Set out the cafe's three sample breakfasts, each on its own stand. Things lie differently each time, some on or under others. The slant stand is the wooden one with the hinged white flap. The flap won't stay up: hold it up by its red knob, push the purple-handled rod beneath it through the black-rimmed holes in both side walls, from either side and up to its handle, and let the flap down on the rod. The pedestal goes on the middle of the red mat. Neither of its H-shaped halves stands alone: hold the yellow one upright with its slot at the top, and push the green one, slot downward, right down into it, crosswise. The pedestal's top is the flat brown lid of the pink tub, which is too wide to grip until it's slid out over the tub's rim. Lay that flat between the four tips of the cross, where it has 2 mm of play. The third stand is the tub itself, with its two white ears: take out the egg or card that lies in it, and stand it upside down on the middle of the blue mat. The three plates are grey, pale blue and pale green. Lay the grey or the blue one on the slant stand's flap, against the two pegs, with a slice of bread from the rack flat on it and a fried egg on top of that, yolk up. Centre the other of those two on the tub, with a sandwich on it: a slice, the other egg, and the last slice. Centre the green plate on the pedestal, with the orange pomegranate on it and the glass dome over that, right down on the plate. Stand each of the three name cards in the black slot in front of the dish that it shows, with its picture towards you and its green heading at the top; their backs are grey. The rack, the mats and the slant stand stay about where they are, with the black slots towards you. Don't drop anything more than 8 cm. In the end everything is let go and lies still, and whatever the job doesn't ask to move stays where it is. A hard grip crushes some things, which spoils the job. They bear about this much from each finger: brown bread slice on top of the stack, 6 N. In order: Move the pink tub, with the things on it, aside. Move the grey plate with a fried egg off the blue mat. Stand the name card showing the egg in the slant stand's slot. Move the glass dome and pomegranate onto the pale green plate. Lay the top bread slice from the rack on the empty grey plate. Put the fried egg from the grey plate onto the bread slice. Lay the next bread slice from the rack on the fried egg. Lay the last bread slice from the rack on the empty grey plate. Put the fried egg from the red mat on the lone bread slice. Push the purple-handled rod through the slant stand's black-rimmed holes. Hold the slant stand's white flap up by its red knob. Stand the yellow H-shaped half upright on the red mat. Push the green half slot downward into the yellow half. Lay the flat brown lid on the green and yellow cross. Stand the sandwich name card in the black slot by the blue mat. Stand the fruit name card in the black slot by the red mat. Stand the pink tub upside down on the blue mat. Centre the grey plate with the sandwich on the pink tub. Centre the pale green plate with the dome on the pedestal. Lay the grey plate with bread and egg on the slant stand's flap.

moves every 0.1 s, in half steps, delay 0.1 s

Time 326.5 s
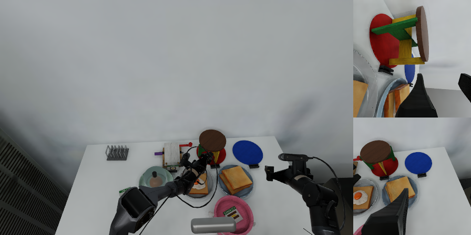C546 R601672345505568574600500493098 L537703377559529575533406510059

R511522509 L520506442497526536507
R501510506 L521506438498530539507
R498508503 L519508436499532540500
R498506503 L519506436500532538506
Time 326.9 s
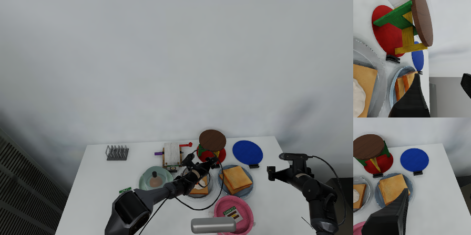C546 R604675347507570571600498493098 L540703369563541566551414505067

R498506503 L521502438502532537500
R498506503 L521500440503532535500
R499504502 L520500442503532535500
L520500442503534535500
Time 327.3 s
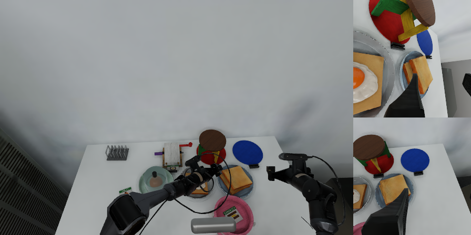C546 R604676347506569572600498493098 L542704359564554555567426495072

L520502442506534535500
L520502442506536535500
L520502442503534532500
L517502442503534532507
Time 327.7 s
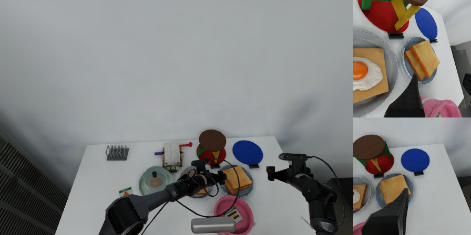C546 R604676347506569572600498493098 L545704351562565545578441478072

L517502442504536531507
L516502444505536532500
L516502444505536532500
L516506444505536532500
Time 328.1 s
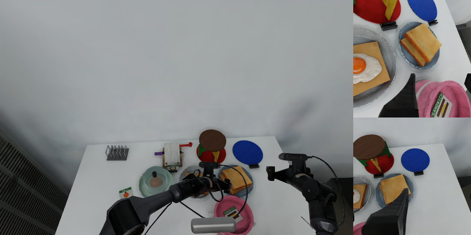C546 R604676347506569572600498493098 L547704342558574534581455462078

L515512445505536532500
L515518445505536532500
L513522447504536534500
L513524447504536534500
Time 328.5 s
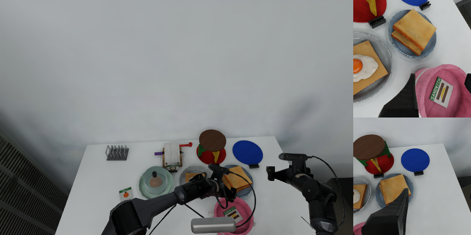C546 R604676347506569572600498493098 L550703334552581527577469444078

L512522446504538534500
L512524446504538534500
L512524446504538534500
L511526450503534532500
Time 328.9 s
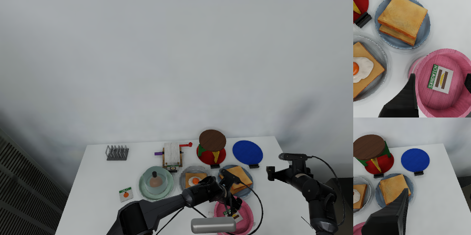C546 R604676347506569572600498493098 L552704326543588519567483428078

L509526456502530530500
L506524464502524524500
L505522471501520521500
L504520475501516518500
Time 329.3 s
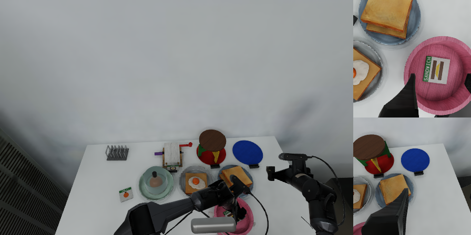C546 R604676347506569572600498493098 L554706320533593515556493417078

L503520480500514516500
L503522480500514516500
L503522480499512514500
L503520480500512513500
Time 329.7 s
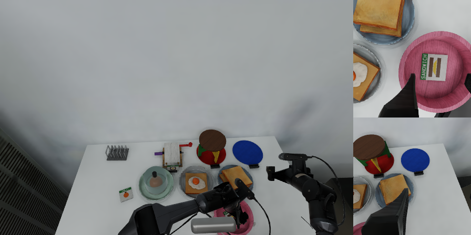C546 R604676347506569572600498493098 L555707317528595513549497413078

L501518486500508510500
L500514490499504507500
L499512494
L499512494
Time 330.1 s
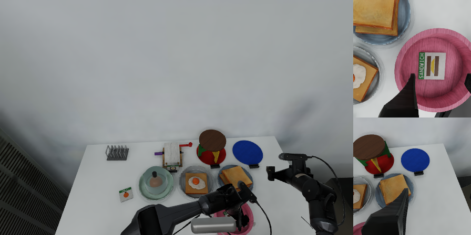C546 R604676347506569572600498493098 L555708316526596512546499411078

L499512494
L499512494
L498510496
L500506497
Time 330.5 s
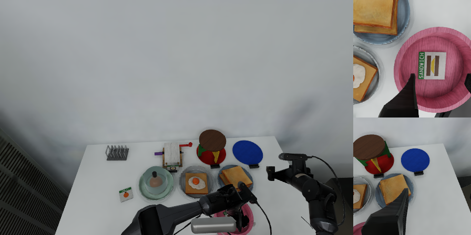C546 R604676347506569572600498493098 L555709315524596512545499411078

hold
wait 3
L502518501
L504536501
L504534501
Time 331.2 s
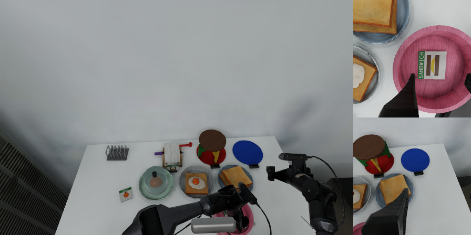C546 R604676347506569572600498493098 L555710315524596512545500411078

L506538502
L506536502
L508534503
L506526502
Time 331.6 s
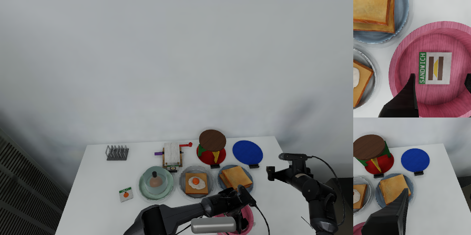C546 R604676347506569572600498493098 L556716315523597511545500411078

L505522504
L503520502
L505522504
L502518504
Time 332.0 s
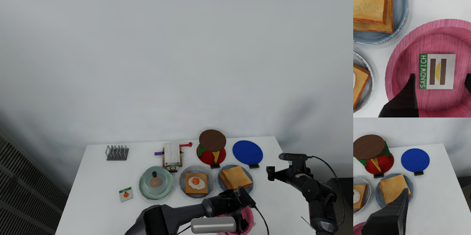C546 R604676347506569572600498493098 L556719315523597511545500411079

L502518504
L501520506
L502520507
L501516506
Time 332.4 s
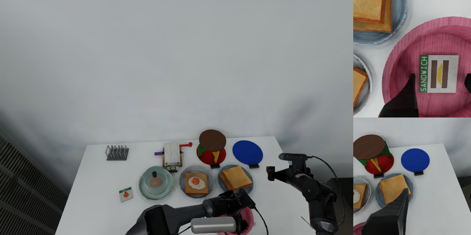C546 R604676347506569572600498493098 L556721315523597511545500410079

L501510506
L501506506
L501504506
L501504506
L499504507
L499504504
